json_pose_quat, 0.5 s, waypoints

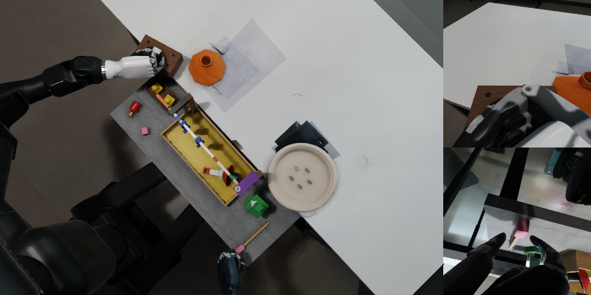R 334 -284 -25, 62 4 -78, -28 94 -18, 33, tips -12 83 179, -16 135 188, -23 87 125, -40 84 125, -57 84 116. L 520 372 93, 78 33 -53, 40 -92 2, 25, tips 21 96 169, 22 147 174, 26 104 118, 46 107 114, 62 108 107. Camera 437 -63 1102, 6 8 -100, 80 -61 0
{"right": {"position": [0.334, -0.284, -0.025], "rotation": [0.330, -0.164, 0.929, -0.036], "gripper": 0.033, "thumb": [-0.012, 0.083, 0.179], "index": [-0.016, 0.135, 0.188], "middle": [-0.023, 0.087, 0.125], "ring": [-0.040, 0.084, 0.125], "little": [-0.057, 0.084, 0.116]}, "left": {"position": [0.520, 0.372, 0.093], "rotation": [0.090, -0.855, -0.183, -0.476], "gripper": 0.025, "thumb": [0.021, 0.096, 0.169], "index": [0.022, 0.147, 0.174], "middle": [0.026, 0.104, 0.118], "ring": [0.046, 0.107, 0.114], "little": [0.062, 0.108, 0.107]}}

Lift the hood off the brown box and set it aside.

{"right": {"gripper": 0.038}, "left": {"position": [0.598, 0.466, 0.095], "rotation": [0.191, -0.797, -0.343, -0.458], "gripper": 0.000}}
